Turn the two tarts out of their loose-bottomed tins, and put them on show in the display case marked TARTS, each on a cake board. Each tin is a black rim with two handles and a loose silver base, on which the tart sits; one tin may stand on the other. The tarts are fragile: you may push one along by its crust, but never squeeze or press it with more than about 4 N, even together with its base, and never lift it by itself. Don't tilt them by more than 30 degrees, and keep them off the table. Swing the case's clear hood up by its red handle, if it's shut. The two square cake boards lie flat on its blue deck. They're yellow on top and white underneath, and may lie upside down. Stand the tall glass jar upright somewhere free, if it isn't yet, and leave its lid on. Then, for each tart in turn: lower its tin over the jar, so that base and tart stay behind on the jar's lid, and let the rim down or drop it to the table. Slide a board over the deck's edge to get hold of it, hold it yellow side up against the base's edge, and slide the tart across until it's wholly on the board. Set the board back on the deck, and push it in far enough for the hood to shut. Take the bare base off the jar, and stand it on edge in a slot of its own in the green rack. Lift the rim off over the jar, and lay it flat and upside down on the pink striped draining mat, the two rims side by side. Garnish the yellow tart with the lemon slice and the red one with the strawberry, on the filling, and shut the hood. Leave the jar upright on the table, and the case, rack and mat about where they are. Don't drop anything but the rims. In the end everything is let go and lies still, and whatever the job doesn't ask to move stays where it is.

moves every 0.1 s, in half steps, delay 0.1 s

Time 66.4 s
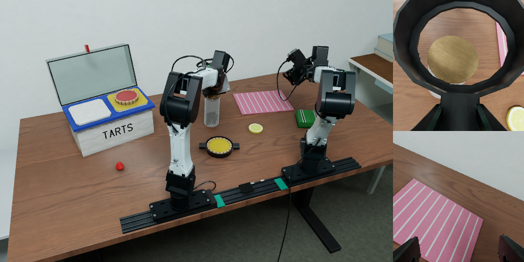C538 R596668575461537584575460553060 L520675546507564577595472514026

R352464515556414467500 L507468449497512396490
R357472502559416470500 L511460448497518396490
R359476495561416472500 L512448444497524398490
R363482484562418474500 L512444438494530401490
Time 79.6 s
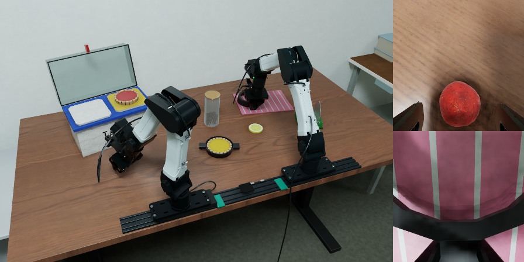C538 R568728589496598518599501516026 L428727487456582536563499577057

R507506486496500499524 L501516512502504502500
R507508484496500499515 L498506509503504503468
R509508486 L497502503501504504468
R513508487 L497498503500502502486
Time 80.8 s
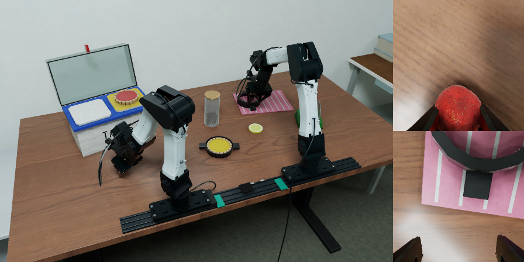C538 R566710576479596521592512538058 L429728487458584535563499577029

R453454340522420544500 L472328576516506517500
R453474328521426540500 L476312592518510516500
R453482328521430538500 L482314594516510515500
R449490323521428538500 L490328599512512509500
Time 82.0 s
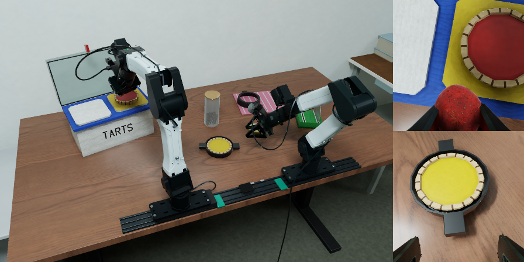C538 R550710518418557505507500600058 L428671537467582547581499559029

R487532487499482506500 L500512619503522503500
R491522490497488505500 L503518577503516503500
R494512491497490505500 L504520546505512503500
R495502489497492505500 L504504528507508505500
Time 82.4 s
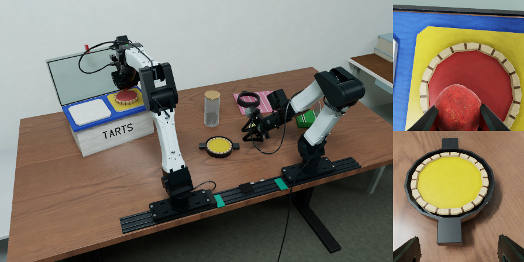C538 R548715519417556502502500600058 L427677550470583547584500554029

R495496487499492506500 L508500517505508503500
R495492489499492506500 L507504511502506502500
R497494486499492506500 L502502510502506502500
R497494486499492506500 L504500509502506502500
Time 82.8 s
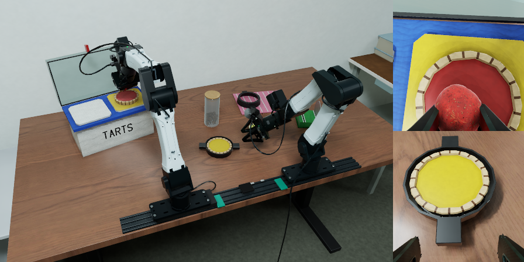C538 R548715519417556502502500600058 L427678551469582548584500554029

R497494486499492506500 L504498509500506502500
R497494486499492506500 L504498509500506502500
R497496486499492506500 L504496509502506502500
R497496486499492506500 L504496509502506502500
R499498488499494504500 L504496509502506502500
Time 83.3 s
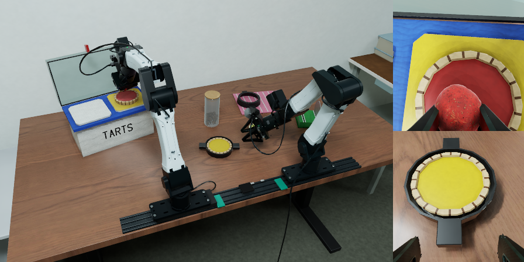C538 R547715519417555501501500600058 L427678551469582548584500554029

R499498488498496502500 L504498509502506502500
R499498488 L504498509502506502500
R500498490 L504498509502506502500
R502498489 L504496509502506502500
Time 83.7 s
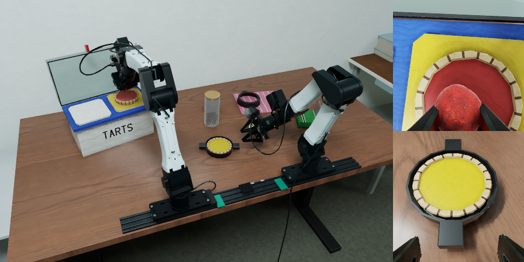C538 R547715519416555500500500600058 L427679551469582548584500554029

R502498491 L504496509502506502500
R502498491 L506498507
R502498489 L506498507
R500498492 L506498507
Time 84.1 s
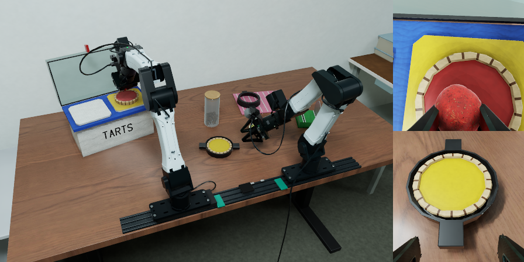C538 R547715519416555500500500600058 L427678551469582549585500553029

R502498491 L506496507
R502498491 L506496507
R502498491 L506498507
R500498492 L506498507
R502498491 L506498507
R502498491 L506498507
R500498492 L506498507
R500498492 L505498505
R500498492 L505498505
R502526481489504498500 L508518506498500498500
R504554470482510492500 L510538508495500497500
R497580462477510491492 L512544508
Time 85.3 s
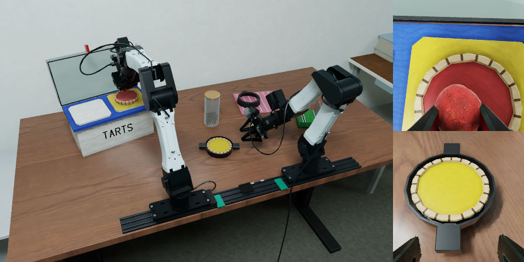C538 R546715519416554501500498600058 L427679551469582549585501552029

R494590463479510490492 L508542506
R494574473484508491500 L503530505498498498500
R501562477486506491500 L501520504
R507544484490504494500 L501506504502498500514
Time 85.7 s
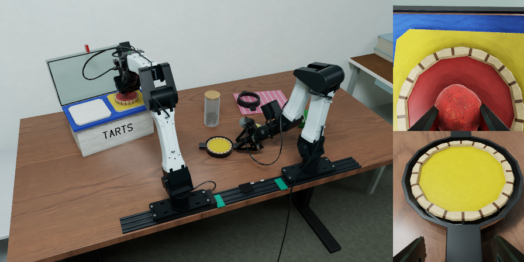C538 R542725516416554500501501600051 L428684552470582548586501551029

R509534484492504494500 L501494504504500501513
R504518491495502497461 L501492504504500501507
R498506502500500500461 L500494502
R500504502500502500483 L503448497507498505500
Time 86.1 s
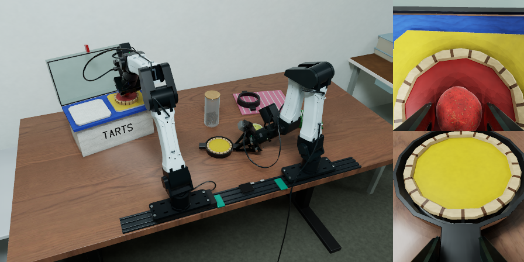C538 R541728516416554500501501600028 L428685553470582549586501551041

R500504502500502498487 L506404492512498508500
R502504500498502498486 L498368472514502507509
R502504500498502498486 L487330460521506510509
R502504500 L465322436523508513513
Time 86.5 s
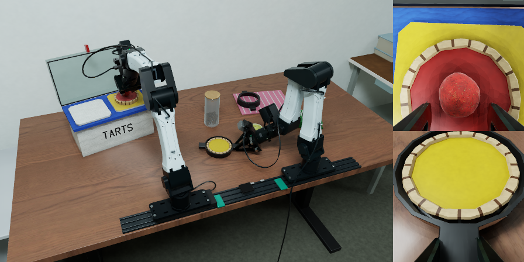C538 R541728516416553500501501600026 L430677549472584547586501550049

R502504500 L444334416523508513509
R495470507503502503490 L432386401519508510506
R489434517507504511490 L431430397514510507500
R496398519507518511490 L432470399512510506500
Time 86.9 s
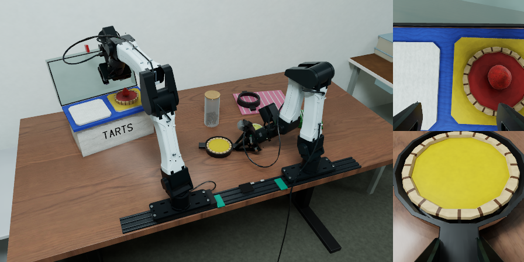C538 R541727516416554500501502600026 L419661536468579553586501551059

R499374525507530513490 L433500402510510506500
R514354526507548513490 L445512420510508506500
R527348527505564511490 L458514432510506506500
R531340538503578514490 L480508459510504506500
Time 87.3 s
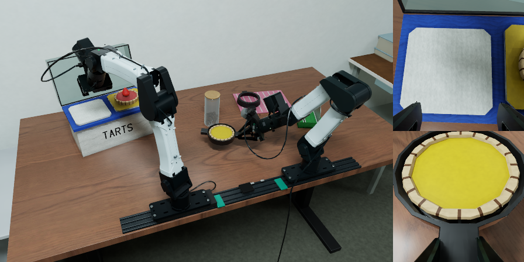C538 R544707516418554516520501598026 L404666519467577555585500552060

R530334551506590517490 L495502477507502505500
R519352567504596518490 L504494491507502505500
R511370577502600518490 L505486495507502505500
R497394593502600520490 L505478495507502505500
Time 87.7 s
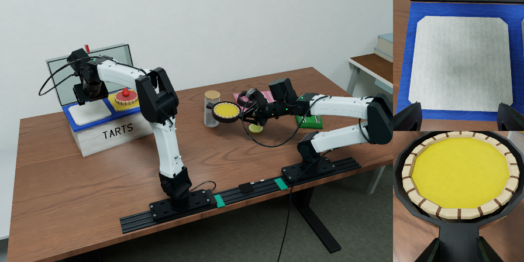C538 R544685519426550545553501585026 L402671516467577555586500552060

R484410600503600522490 L505472495508502506500
R476428602504600520490 L505468495508502506500
R471434599504598518490 L505468493507502505500
R456442594506592517490 L505468493507502505500
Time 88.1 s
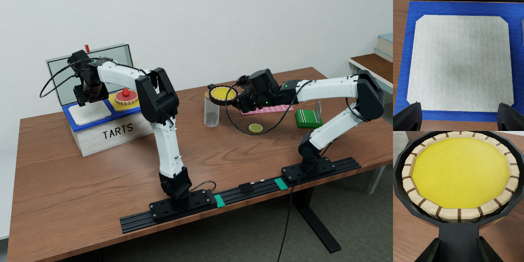C538 R537680529447552567579502561026 L403671517467576555586500552060

R442458589505586515490 L505468493505502505500
R440466579507576511490 L505470493505500505500
R443464573509568510490 L503470493505500505500
R463466554513550511490 L503470493505500505500
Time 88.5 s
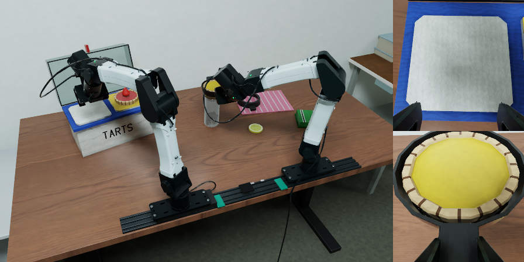C538 R524680541477556580596498529026 L403671517467576556586500551060

R478476538515534511490 L505470493505500505500
R501486522512520508490 L505470493505500505500
R505490515511514504490 L505470493505500505500
R509482512511512504490 L505470493505500505500
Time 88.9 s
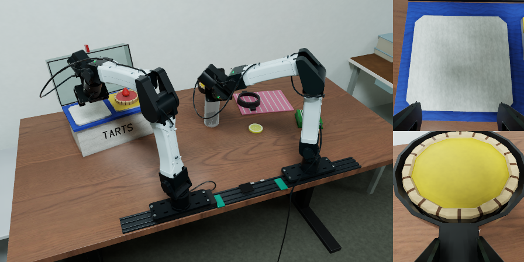C538 R518681545486555582599500516026 L403671517467576556586500551060

R509480512513510503490 L503470493505500505500
R509478512513510503490 L503474493505500503500
R511480512513510501490 L501484496
R513482511512510499490 L499490496
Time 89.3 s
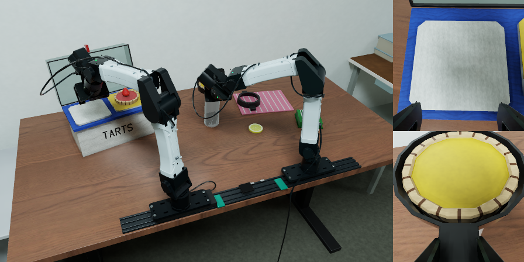C538 R518681546486555582599502516026 L403668516465575557586501551060

R513482511512510499490 L499492496
R513482511510510500490 L499490496
R513482511510510500490 L500490498
R513482511510510500490 L500490498
R513482511510510500490 L500490498
R513482511510510500490 L500490498
R513482511510510500490 L500490498
R513482511510510500490 L500490498
R510482510510508500490 L498490500
R508484508508506500490 L498490500
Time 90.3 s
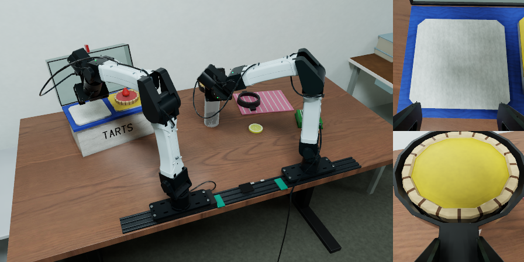C538 R519680546488553584599501514026 L403668516466575557586500551060

R503488505506504501490 L498490500
R501490504 L498490500
R500492502 L498490500
R500492502 L498490500
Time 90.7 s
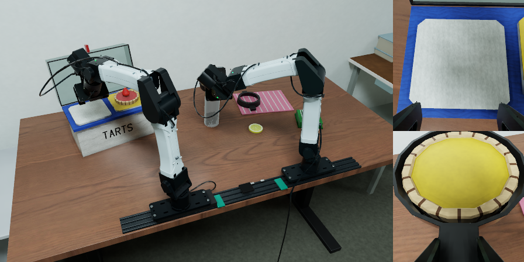C538 R519679547489552585599500512026 L403668516466575557586500551060

R500492502 L498490500
R498494502 L498490500
R498494502 L498490502
R498494502 L500492502
R498494502 L500494502
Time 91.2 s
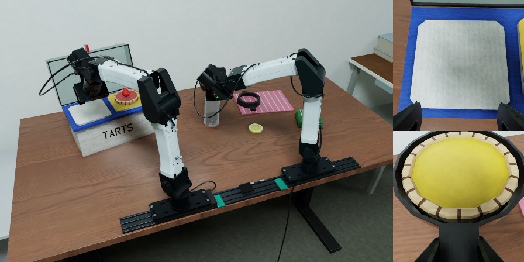C538 R519679547489551585599500512026 L403668516466575557586500551060

R498494502 L500496500
R498494502 L500496500
R500496500
hold
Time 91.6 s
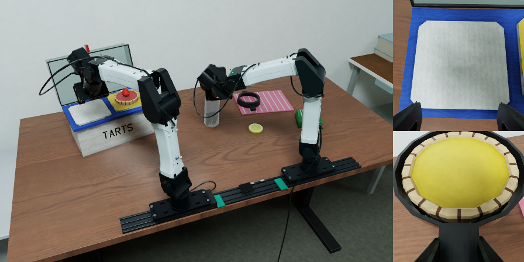C538 R519679547490551586599501512026 L403667516466574557586500551060

hold
hold
R497524497498498498490 L485512524498498500500
R497548495495496495490 L469526546496496501500
R501568494494496491490 L450558577493494497500
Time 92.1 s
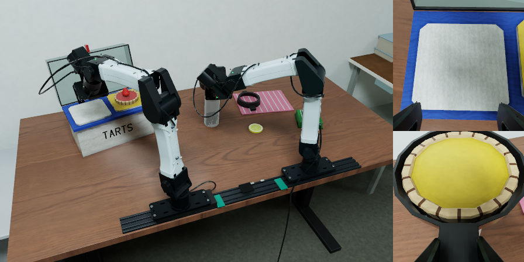C538 R519678548489550586599503512026 L402665516464573558586501551060

R508582490493496487490 L440600598490494492500
R510578490493498487490 L440622606487494489500
R510566490494498491490 L440620604488494491500
R512572489491496490490 L445602601490494494500
